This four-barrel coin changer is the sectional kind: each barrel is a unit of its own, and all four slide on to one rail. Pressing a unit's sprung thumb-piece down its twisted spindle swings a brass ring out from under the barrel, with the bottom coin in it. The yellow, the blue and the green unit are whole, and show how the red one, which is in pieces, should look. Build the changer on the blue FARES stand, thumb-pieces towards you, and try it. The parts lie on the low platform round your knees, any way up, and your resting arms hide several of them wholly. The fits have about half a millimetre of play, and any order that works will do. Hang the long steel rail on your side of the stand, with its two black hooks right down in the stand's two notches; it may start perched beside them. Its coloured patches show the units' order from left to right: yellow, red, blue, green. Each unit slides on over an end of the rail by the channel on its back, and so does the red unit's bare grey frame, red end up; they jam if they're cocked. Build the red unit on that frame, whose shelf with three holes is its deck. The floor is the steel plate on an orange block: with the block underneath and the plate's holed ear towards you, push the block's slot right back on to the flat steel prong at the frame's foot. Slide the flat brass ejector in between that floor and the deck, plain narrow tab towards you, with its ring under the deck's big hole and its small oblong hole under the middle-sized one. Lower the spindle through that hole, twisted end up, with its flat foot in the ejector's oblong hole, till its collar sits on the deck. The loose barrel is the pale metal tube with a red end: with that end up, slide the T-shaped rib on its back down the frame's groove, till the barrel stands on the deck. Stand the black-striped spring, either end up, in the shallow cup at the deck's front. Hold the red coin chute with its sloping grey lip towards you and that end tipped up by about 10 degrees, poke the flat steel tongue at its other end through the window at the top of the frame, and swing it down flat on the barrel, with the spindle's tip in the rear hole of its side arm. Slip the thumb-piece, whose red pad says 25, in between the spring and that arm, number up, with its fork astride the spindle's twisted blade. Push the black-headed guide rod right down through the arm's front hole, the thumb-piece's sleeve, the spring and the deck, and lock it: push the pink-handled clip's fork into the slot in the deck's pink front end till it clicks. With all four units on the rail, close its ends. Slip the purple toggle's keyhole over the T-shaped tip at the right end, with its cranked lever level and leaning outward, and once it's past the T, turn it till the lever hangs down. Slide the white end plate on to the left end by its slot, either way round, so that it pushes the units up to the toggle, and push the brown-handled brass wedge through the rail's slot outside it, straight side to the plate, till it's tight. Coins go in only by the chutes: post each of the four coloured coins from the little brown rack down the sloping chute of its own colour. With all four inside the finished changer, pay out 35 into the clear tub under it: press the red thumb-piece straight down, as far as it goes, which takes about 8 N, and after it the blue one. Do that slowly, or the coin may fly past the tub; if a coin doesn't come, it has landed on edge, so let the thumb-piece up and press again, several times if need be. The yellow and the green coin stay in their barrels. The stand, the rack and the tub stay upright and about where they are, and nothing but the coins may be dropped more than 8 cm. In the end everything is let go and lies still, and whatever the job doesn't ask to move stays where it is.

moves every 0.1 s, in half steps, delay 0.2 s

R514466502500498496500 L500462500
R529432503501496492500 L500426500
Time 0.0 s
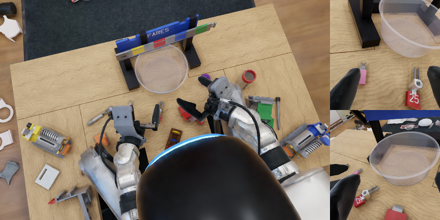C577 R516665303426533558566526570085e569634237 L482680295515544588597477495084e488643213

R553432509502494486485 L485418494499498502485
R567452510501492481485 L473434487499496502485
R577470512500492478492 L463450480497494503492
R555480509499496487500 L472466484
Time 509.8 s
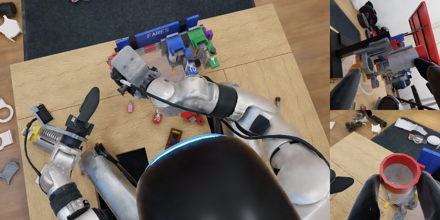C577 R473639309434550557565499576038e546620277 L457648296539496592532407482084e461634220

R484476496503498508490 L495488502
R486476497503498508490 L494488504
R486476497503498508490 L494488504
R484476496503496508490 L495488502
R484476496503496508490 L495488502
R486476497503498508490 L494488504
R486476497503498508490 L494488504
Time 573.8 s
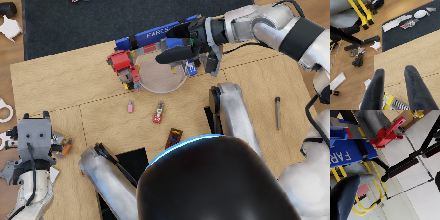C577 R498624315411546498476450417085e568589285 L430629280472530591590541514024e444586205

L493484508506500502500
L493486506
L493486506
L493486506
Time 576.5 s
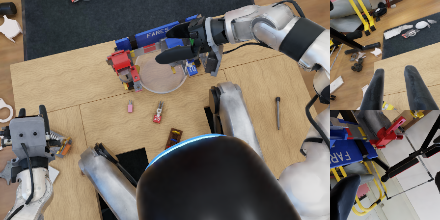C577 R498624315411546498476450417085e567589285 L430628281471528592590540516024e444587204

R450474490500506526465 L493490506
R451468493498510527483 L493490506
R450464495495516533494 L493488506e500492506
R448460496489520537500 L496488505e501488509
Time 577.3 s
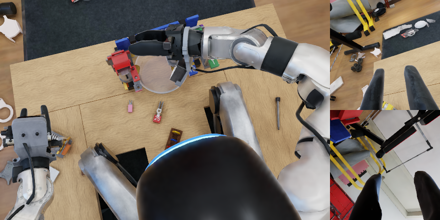C577 R482616314402515515479438425036e565597285 L430628281472528592590541515024e444586205

R486478514477528525500 L490490504
R491484516474530522500 L490494503
R495490513473528519500 L494500500
R501498513472528516500 L494494504
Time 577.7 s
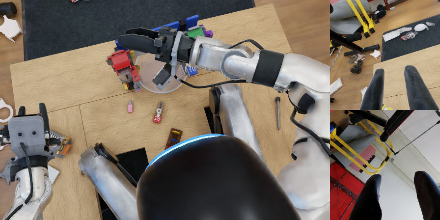C577 R479613316405505531476425439036e564603284 L430628281472528592591539515024e444586204

R505504515471528514500 L494492504
R508512512469528511500 L493488506502500505500
R509518510468526511500 L493486506501500507500
R512528507467526506500 L494488504
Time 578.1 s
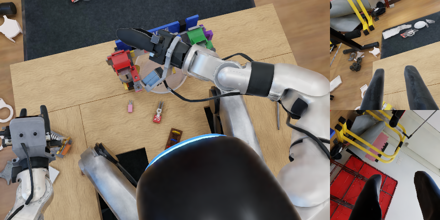C577 R480615319413505549473412461036e562608283 L430628281472529592591539515024e444587204

R513532505466524503500 L494488504
R515538500465524501500 L492492503
R517542496463524500500 L494490504
R519550490464522498500 L494490504
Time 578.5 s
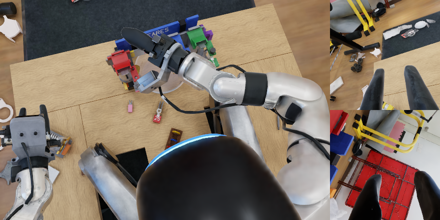C577 R482621321421515559469407482036e561611281 L430628281472528592590540515024e444586205

R522556489465520496500 L494490504
R524560484464520492500 L494490504
R524564478463518489500 L492490503
R525566469464516487500 L492490503
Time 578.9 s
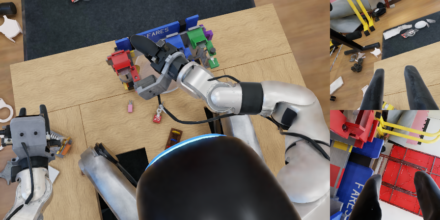C577 R486631320431532565466407509036e561615279 L430628281472529592590541515024e444586205

R528570464464516487500 L494490504
R529570460465514486500 L492492503
R532570459468512483500 L492492503
R523552466477506486500 L491492505
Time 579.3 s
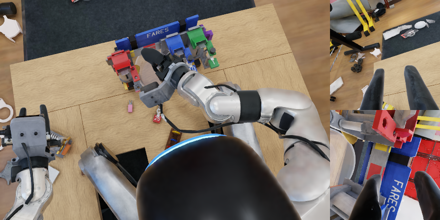C577 R493644315443553563460416536036e560618277 L430628281472528592590540515024e444586205

R522552462477506486500e504518484 L491490505
R527558455474506485500e503520482 L494490504
R520542461479504489500 L496488505
R523536464481504488500 L494488504
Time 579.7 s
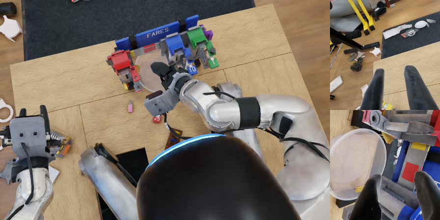C577 R498655309453568556455427551036e561620275 L430628281472529592590540515024e444587204

R527548455478504485500 L492490503
R527546455478504485500 L492490503
R529546449478504485500 L492492503
R532550442475504483500 L492492503
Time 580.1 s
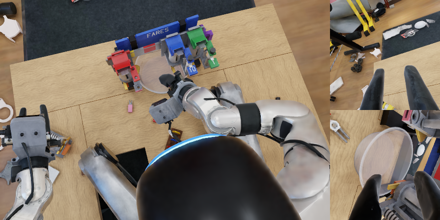C577 R503661305461577550452437560036e562621274 L430628281472528592590540515024e444586205

R528544447477502486500 L491490505
R529542445476502486500 L491490505
R535544436472504484500 L493490506
R530538443476504486500 L494490504
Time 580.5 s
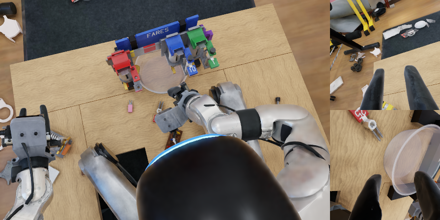C577 R510669297472588539449452571036e562623272 L430628281472529592590540515024e444586205

R530536437476502486500 L494488504
R535536430472502484500 L493488506
R530532437476502486500 L492490503
R529528434476504486500 L492490503
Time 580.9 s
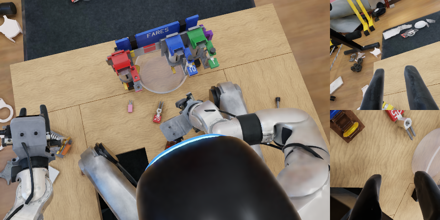C577 R515675289481594528448466579036e563624271 L430628281472529592590540515024e444586205

R530526432475504488500 L493488506
R530524432475502488500 L491490505
R520516452481500492500 L492490503
R515512459485498494500 L494490504
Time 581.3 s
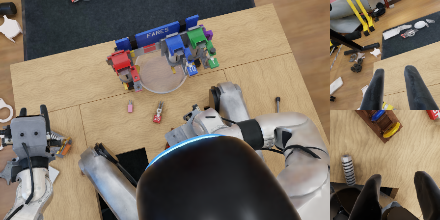C577 R521679280490598516450481585036e563625269 L430628281472529592590540515024e444586205

R514512456485498494500 L494490504
R514510456485500494500 L492490503
R512510460487500495500 L491490505
R511508463489498495500 L491490505
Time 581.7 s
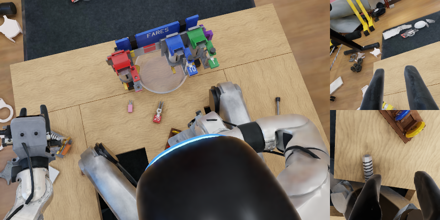C577 R524681276495600509452490587036e564625268 L430628281472529592590540515024e444586205

R508508464489496495500 L491490505
R508506464488496497500 L494490504
R507506466488498497500e507510483 L494490504
R508506469490498498500e508510481 L494490504
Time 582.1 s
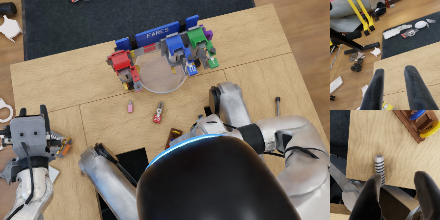C577 R525681272498600504452496588036e564626267 L430628281472529592590540515024e444587204

R503504482 L492490503
R500502489 L492490503
R498502488 L492490503
R499502487 L492490503
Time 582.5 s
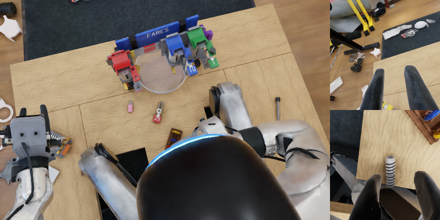C577 R526682271499600502453498588036e565627266 L430628281473528592590540515024e444586205

R499502487 L492490503
R499502487 L491490505
R499502487 L491490505
R499502487 L493490506
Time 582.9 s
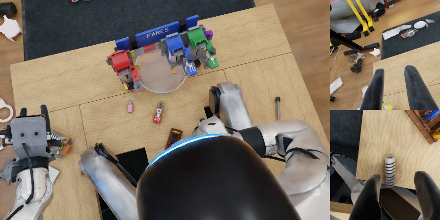C577 R526682271499600502453498588036e565627266 L430628281473529592590540514024e444586205

R499502487 L494490504
R499502487 L494490504
R500500489 L492490503
R499500491 L492490503
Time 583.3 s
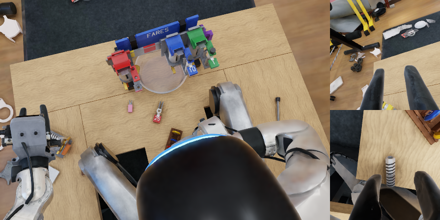C577 R526682270499600501453498588036e565627266 L430628281472529592590540514024e444586205

R498500495 L492490503
L492490503
L492490503
L491490505
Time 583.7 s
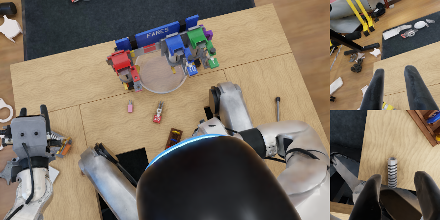C577 R526682270499600501452499588036e565627266 L430628281473528592590540514024e444586205

L491490505
L491490505
L494490504
L494490504
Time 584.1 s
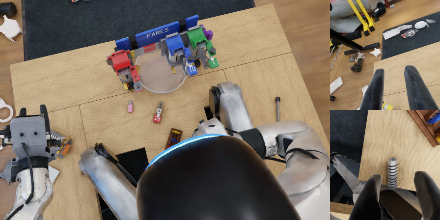C577 R526682269499600501452499588036e565627266 L430628281472529592590540515024e444586205

L494490504
L492492503
L492492503
L492490503
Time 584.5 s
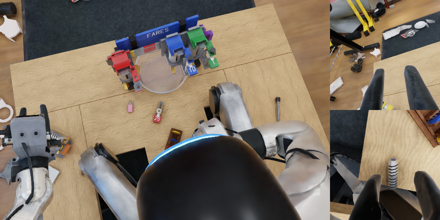C577 R526682269499600501452499588036e565627266 L430628281472528592590540515024e444586205

L493490506
L493490506
R503516499500498500500 L493490506
R503528499500496500500 L494490504
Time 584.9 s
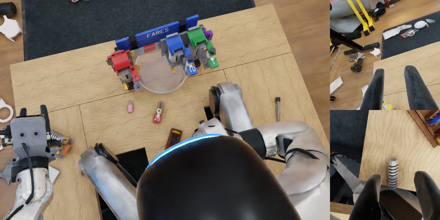C577 R526682269499600501452499587036e565628265 L430628281472529592590540515024e444586205

R504532502500496500500 L494490504
R502520505 L494490504
R501518503 L494490504
R501518503 L494490504
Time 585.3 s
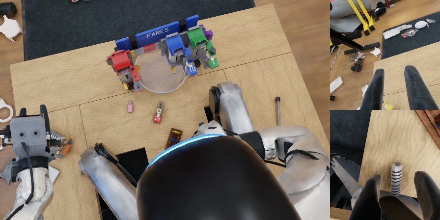C577 R527686269498600500449499586036e565628263 L430628281472529592590540515024e444586205

R501520503 L494490504
R503514503 L492490503
R502512501 L492490503
R504514502 L492490503
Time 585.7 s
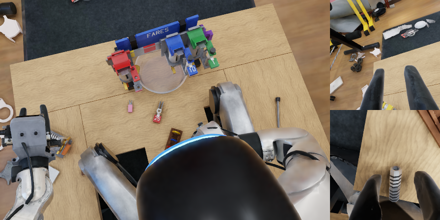C577 R526689269498600501449498586036e565629262 L430628281472529592590540515024e444586205

R502516501 L491490505
R502512501 L491490505
R502506501 L493490506
R504504502 L494490504
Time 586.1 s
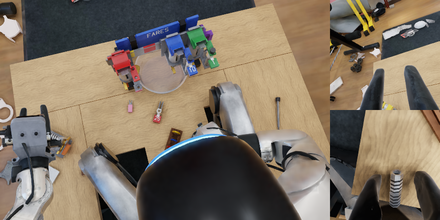C577 R526691269498600502449498586036e565630262 L430628281472529592590540515024e444586205

R504502502 L494490504
L492490503
L492490503
L492492503
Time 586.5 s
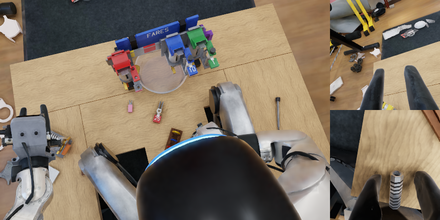C577 R526691269498600502449498586036e565630261 L430628281473528592590540514024e444586205

L492490503
L491490505
L493490506
L492490503
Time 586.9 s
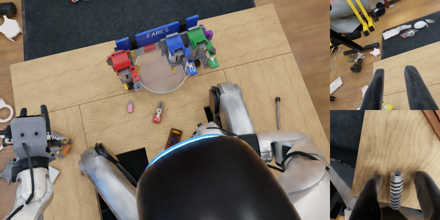C577 R526691269498600501449498586036e565630261 L430628281473529592590540514024e444586205

L494490504
L492490503
L492492503
L491490505
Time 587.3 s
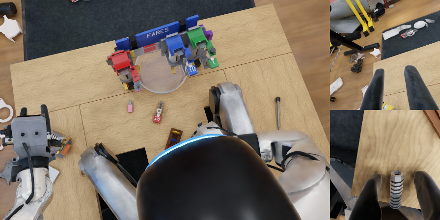C577 R527691269498600501449498586036e565630262 L430628281473529592590540514024e444586205

L491490505
L491490505
L494490504
L494490504
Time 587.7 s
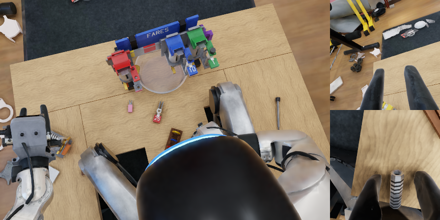C577 R527691269498600501449498586036e565630262 L430628281472529592590540515024e444586205

L492490503
L492490503
L492490503
L491490505
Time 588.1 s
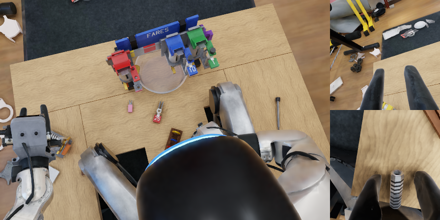C577 R527691269498600501449498586036e565630262 L430628281473529592590540514024e444586205

L491490505
L493490506
L494490504
L494490504
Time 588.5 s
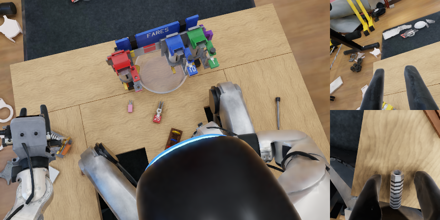C577 R527691269498600501449498586036e565630262 L430628281472529592590540515024e444586205

R500500500500498500464 L492490503
R500500500500498500464 L492490503
R498500499500498500479 L492492503
R498500499498500499488 L491490505
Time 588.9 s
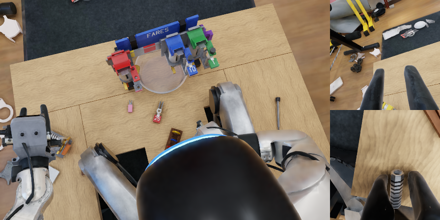C577 R527691270498600501449498586014e565630262 L430628281473529592590540514024e444586205

R498500499498500499488 L491490505
R498500499500500500488 L493490506
L494490504
L492490503
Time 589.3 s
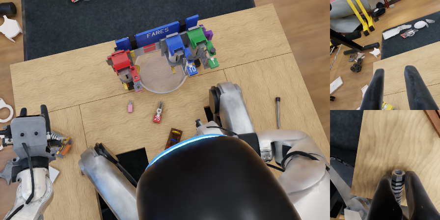C577 R527691270499600501449499586014e565630262 L430628281472529592590540515024e444586205

L492490503
L492490503
L493490506
L491490505
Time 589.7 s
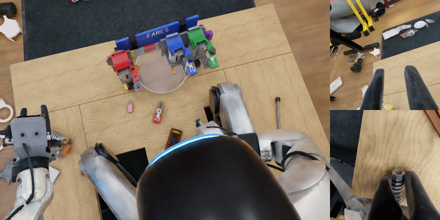C577 R527691270499600501449499586014e565630262 L430628281473529592590540514024e444586205

L493488506
L493490506
L494490504
L494490504
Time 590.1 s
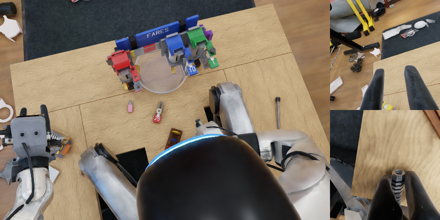C577 R526691269498600501449498586014e565630262 L430628281472529592590540515024e444586205

L494490504
L492490503
L492490503
L492492503
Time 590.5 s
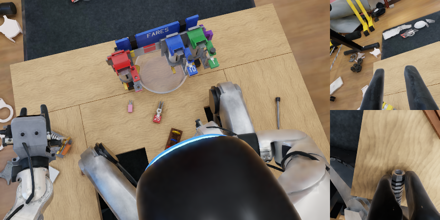C577 R526691269498600501449498586014e565630262 L430628281473529592590540514024e444586205

L491490505
L491488505
L493488506
L493490506
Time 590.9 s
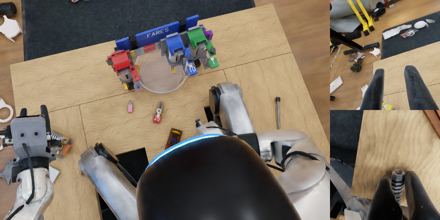C577 R526691269498600501449498586014e565630262 L430628281473529592590540514024e444586205

L491490505
L491490505
L494488504
L494488504
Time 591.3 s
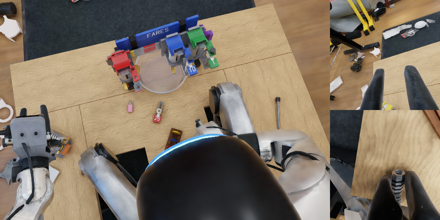C577 R526691269498600501449498586014e565630262 L430628281472529592591540515024e444586205

L492490503e500500500
L491490505e500506496
L492492503
L494492504
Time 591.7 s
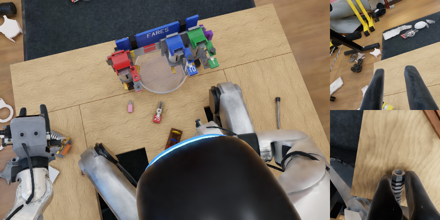C577 R526691269498600501449498586014e565630262 L430628281472529592590540515024e444585205

L495486507
L493490506
L493490506
L491490505
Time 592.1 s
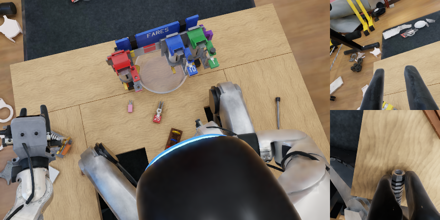C577 R526691269498600501449498586014e565630262 L430628281472529592590540515024e444586205

L494490504
L494490504
L494490504
L494490504
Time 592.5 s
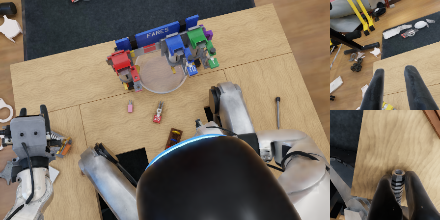C577 R526691269498600501449498586014e565630262 L430628281472529592591540515024e444586205

L494490504
L489486511510512508540
L485482515514524512540
L490490520511534520540e500574474
